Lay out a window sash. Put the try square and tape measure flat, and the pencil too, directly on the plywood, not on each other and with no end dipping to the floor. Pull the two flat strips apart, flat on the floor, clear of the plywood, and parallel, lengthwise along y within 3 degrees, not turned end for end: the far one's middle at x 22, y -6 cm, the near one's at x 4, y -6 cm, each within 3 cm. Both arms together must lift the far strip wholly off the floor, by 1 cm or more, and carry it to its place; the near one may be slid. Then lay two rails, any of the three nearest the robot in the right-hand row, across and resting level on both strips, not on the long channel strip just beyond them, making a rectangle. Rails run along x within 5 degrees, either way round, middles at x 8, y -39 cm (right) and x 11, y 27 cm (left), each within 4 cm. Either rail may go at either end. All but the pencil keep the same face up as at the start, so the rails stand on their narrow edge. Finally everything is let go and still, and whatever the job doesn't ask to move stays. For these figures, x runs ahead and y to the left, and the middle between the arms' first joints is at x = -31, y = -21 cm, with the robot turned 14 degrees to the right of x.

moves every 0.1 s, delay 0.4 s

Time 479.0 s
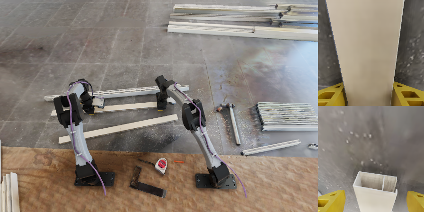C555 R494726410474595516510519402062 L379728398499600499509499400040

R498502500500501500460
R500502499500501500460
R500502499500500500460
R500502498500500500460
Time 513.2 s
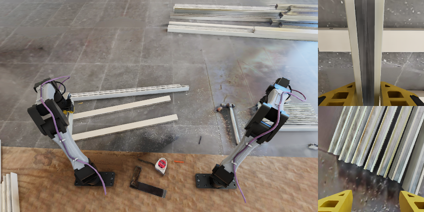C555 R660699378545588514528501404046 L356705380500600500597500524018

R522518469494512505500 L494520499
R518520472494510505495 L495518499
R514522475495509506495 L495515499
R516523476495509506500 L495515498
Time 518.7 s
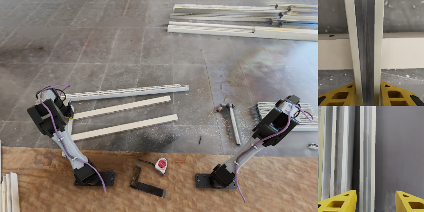C555 R672715358542591496500496400037 L351719378500600497598501522018

R500503499
hold
hold
hold
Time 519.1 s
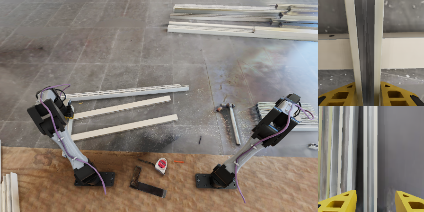C555 R671713358543590497499498400037 L351719378500600497598501522018

R501508501
R501513501
R500516501
R499519500
R500519501
R500519501
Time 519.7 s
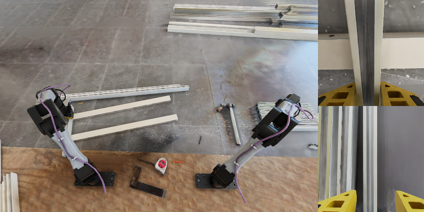C555 R671713358543590498499498400037 L351719378500600497598501522018

R499520501
R498524500498499502500
R498526499498499503500
R498524499497499503500
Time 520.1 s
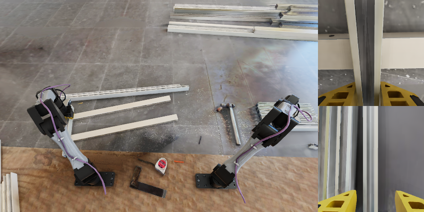C555 R672715359544590498499499400037 L351719378500600497598501522018

R498521500497499503500
R497521499497499503500
R497522498497499504500
R497522498497499504500
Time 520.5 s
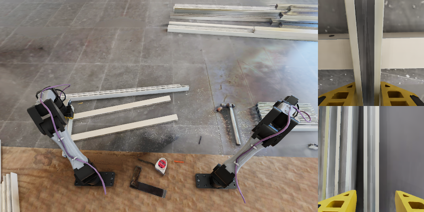C555 R672716359545589499499500400037 L351719378500600497598501522018

R497522498497499504500
R497519499497499504500
R497513499498499502500
R499504500
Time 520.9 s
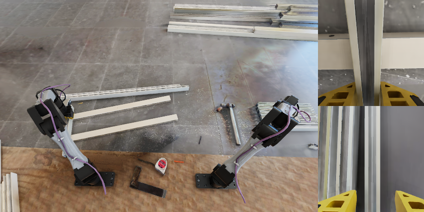C555 R672717359545589499499500400037 L351719378500600497598501522018

hold
R500498501
hold
hold
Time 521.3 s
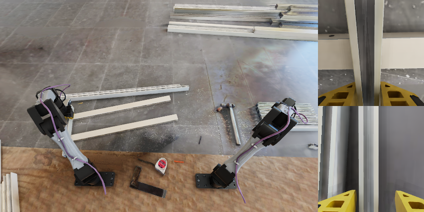C555 R671722358543590497499497400037 L351719378500600497598501522018

hold
R500499501500500500463 L500500500500500500540
R500499501500500500463 L500500500500500500540
R500499500500500500483 L499499499499500501535
R499499500500500501483 L496494497499500503507
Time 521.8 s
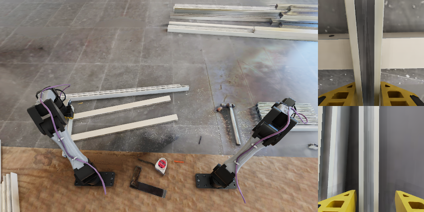C555 R671722358543590497499497400037 L351719378500600497598501522018

R500499500500501501483 L495492497499500504500
L495492497499500504500
L495492497499500503500
L496492497499500503500
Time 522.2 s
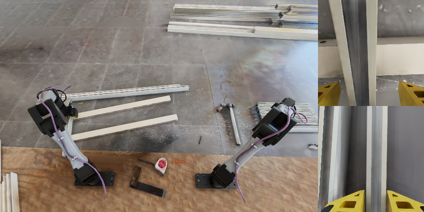C555 R671722359543590497500497400018 L352721379503600499598497522061

R500493500 L496479498
R500487500 L498466498
R501478500 L497450497
R501469501 L497440494
R502458501 L495441481
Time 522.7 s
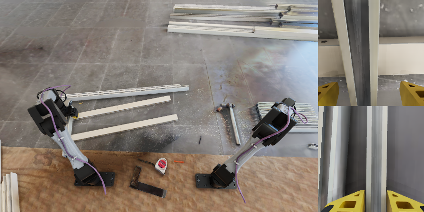C555 R671722358543590497500497400018 L351721378502600498598498522063

R501450501 L493446469
R500447500 L491457463
R499448499 L490466466
R498450498 L494475472
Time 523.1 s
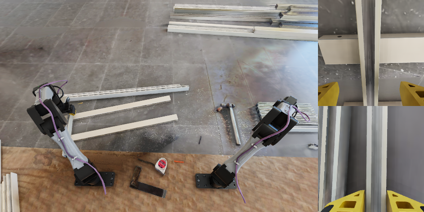C555 R671717359541591496500495400018 L350709379500600499598500522063

R497455497502500498490 L497481477499503499500
R497454497502500498490 L496478474499503499500
R497450497503500497490 L494474469
R499455499503500497490 L496478473
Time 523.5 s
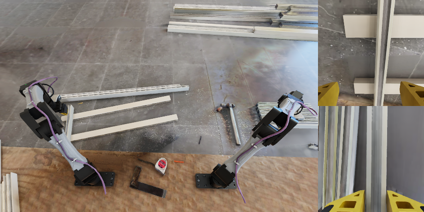C555 R672709359541591495500495400018 L346700371500600499597500524063

R498464498503500497490 L500483481
R497473497502500497490 L504490489
R497478497502500498490 L505494493499503499500
R499478498503500497490 L505494494
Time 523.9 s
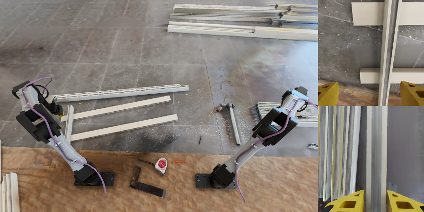C555 R672701359540592495500495400018 L344695366500600499597500524063

R500477499503500496490 L505494494
R501477500504500496490 L504495494
R501480500503501496490 L503495496
R501487500502501497490 L501497498
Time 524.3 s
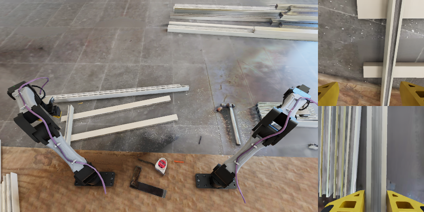C555 R671699359539592495500494400018 L343693363500600498597500523063

R501497500 L500500499
R501503500
R501504500
R501504500
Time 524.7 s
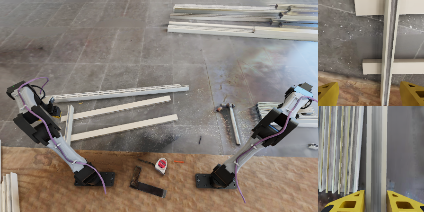C555 R671693359542591497500497400018 L344692362500600498598500521063

R501504500
R501504500
R501504500
R501504500
R501504500
R501504500
R490504504499497500490
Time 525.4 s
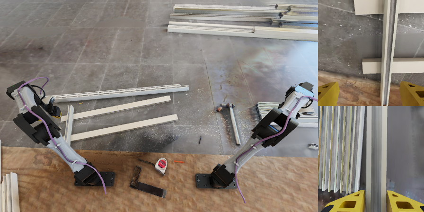C555 R671692359543590498500498400018 L344692362501600498598500521063

R478504509499493500490
R466503514499490500490
R461494519502487498490
R463483522505487496490
R465481522506486495490
R466484522505486496490
R464491521504486497490
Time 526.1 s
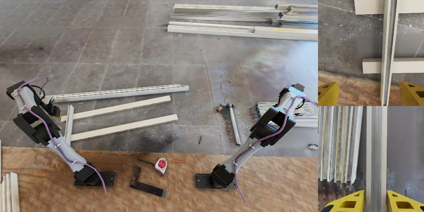C555 R663698360538592495505493400018 L344692362501600498598500521063

R462494521504485498490
R461495520504485498490
R461492520504485498490
R461491520505485498490
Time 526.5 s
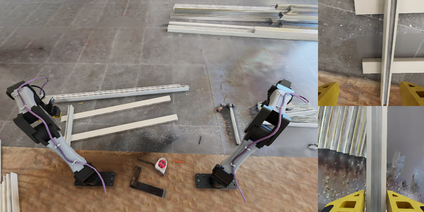C555 R650694366540591502517494402018 L344692362501600498598500521063

R460491519505485498490
R458493516504484499490
R458494514504484499490
R457494514504484500490
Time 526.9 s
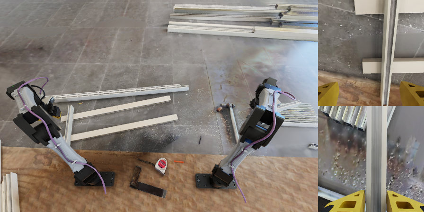C555 R637695370540591507530494405018 L344692362501600498598500521063

R457494512504484500490
R457494512505484500490
R456495510505483500490
R455495509504483500490
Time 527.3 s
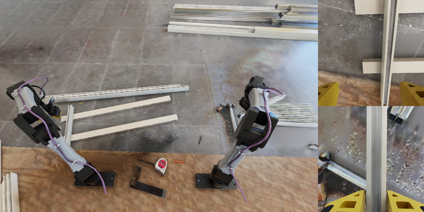C555 R623694374539591513543494410018 L344692362501600498598500521063

R455496509504483501490
R455496508504483501490
R455498506504483501490
R455498504504482501490
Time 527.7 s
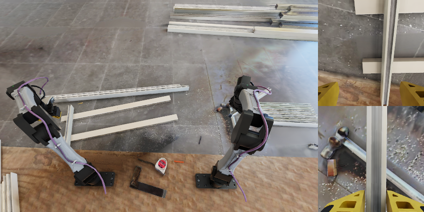C555 R609694376537591519556494418018 L344692362501600498598500521063

R454498503504482501490
R455498503504482501490
R454499502504482502490
R454500501504482502490
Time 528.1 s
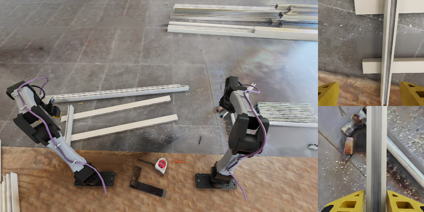C555 R593694377533591525570494429018 L344692362501600498598500521063

R454502498503481502490
R454502497503481502490
R454502497504481502490
R454502496504481502490
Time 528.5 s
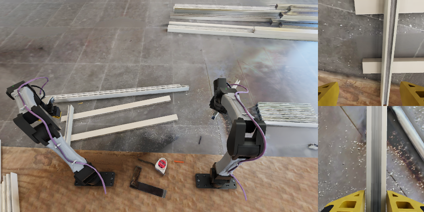C555 R580694377529591530580494440018 L344692362501600498598500521063

R454503495504481502490
R454503495503480503490
R455504493503480503490
R455504492503480503490
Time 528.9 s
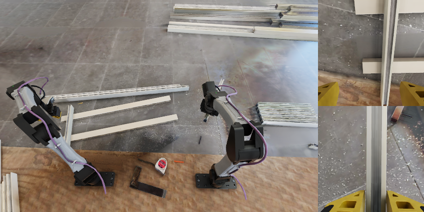C555 R566695374523591534589494455018 L344692362501600498598500521063

R455505490503479503490
R454504490503479503490
R455505489503479504490
R455505488503479504490
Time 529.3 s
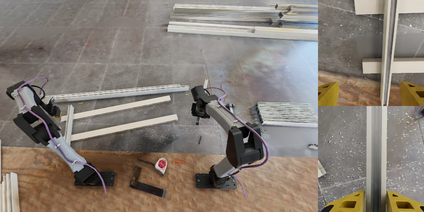C555 R553697371516591537596494472018 L344692362501600498598500521063

R455506487503479504490
R455506486503478504490
R455509487503479504490
R458512487503480504490
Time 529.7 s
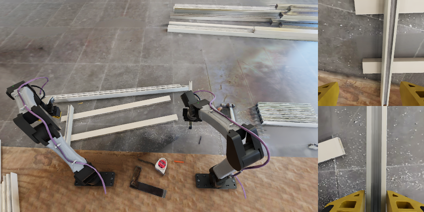C555 R539699366509591540599494492018 L344692362501600498598500521063

R470509493502486504490
R479517496502491504490
R485522500502494504490
R486528498501495503490
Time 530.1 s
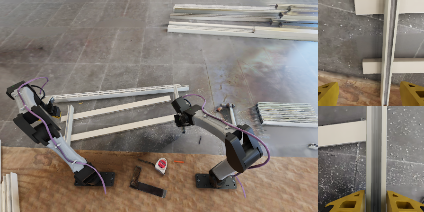C555 R527702361501591541599494511018 L344692362501600498598500521063

R487524499500496502490
R489522501500497503490
R491519502501497503490
R493520501501498503490
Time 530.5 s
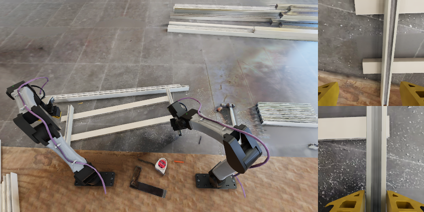C555 R522706359496591542598496519018 L344692362501600498598500521063

R493518501500498502490
R493516501500498502490
R494516501500498502490
R495517500500498502490
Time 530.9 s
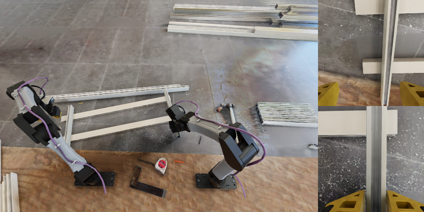C555 R520710358495591542598496520018 L344692362501600498598500521063

R496518499
R496516499
R496512499
R496510499
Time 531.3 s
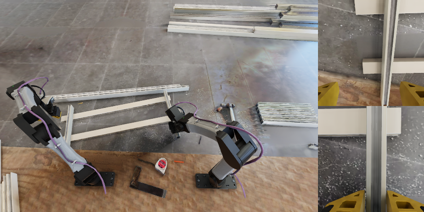C555 R519713359495590542598496521018 L344692362501600498598500521063

R496509499
R496509498
R496509498
R497508498
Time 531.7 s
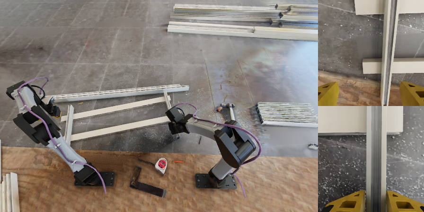C555 R519715359495590542598496521018 L344692362501600498598500521063

R497506499
R497502500
R498500500
hold
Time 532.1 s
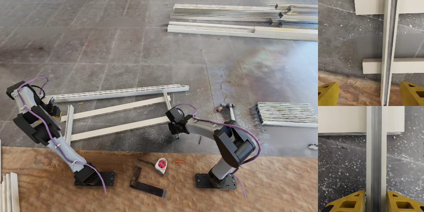C555 R519716359494590543598496521018 L344692362501600498598500521063

hold
hold
hold
hold
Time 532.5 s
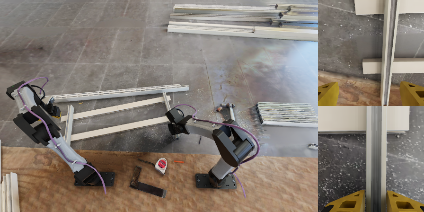C555 R518717358493590542598498522018 L344692362501600498598500521063

R501500500500500500540
R501500500500500500540
R501500499500500500534
R502501498499500500505
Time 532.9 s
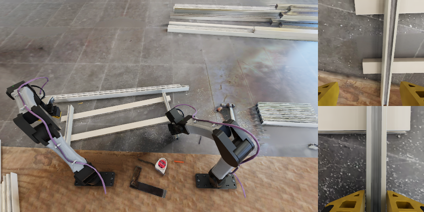C555 R518717358493590542597498522018 L344692362501600498598500521063

R502501498
R502500498
R502500498
R501500499
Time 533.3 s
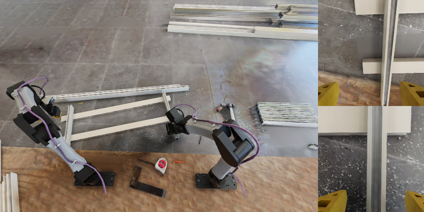C555 R518717359492590543597498522059 L344692362501600498598500521063

R501488498
R501476499
R502462499
R501448501
R508446498
R519452492
R531461486497501498500
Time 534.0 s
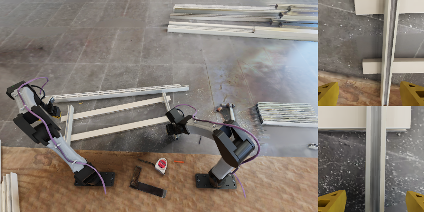C555 R518716358493591541597498523060 L344692362501600498598500521063

R536465485497501497500
R534467485498500498500
R531467486
R521476490
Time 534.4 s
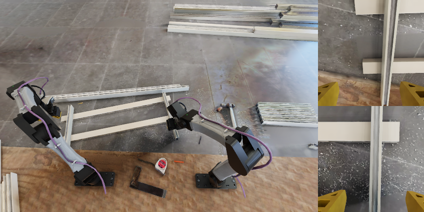C555 R520701358490589544597499523060 L344692362501600498598500521063

R511483494
R504490496
R502492498
R502491500
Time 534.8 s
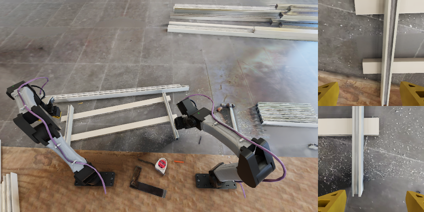C555 R530693355492590544598498522060 L344692362501600498598500521063

R501490501
R501491501
R502495500
R502498499
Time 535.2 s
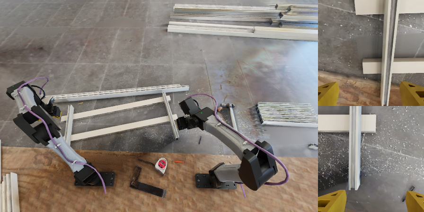C555 R531692354492590542597498523060 L344692362501600498598500521063

hold
hold
hold
hold
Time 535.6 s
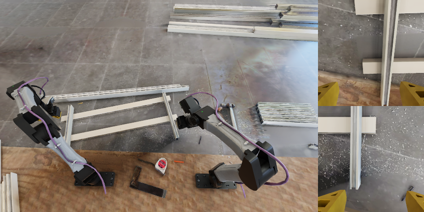C555 R531690354492590542597498523060 L344692362501600498598500521063

hold
hold
hold
hold
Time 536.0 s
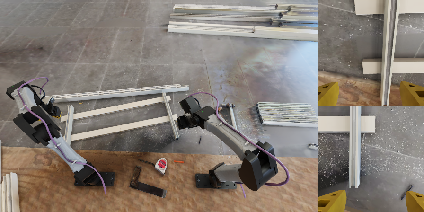C555 R532690354492590542597498523060 L344692362501600498598500521063

hold
hold
hold
hold
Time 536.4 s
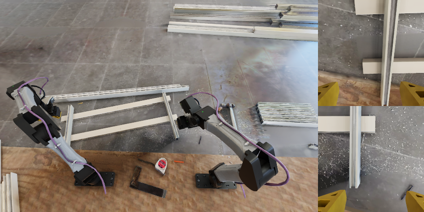C555 R532690354492590542597498523060 L344692362501600498598500521063

hold
hold
hold
hold
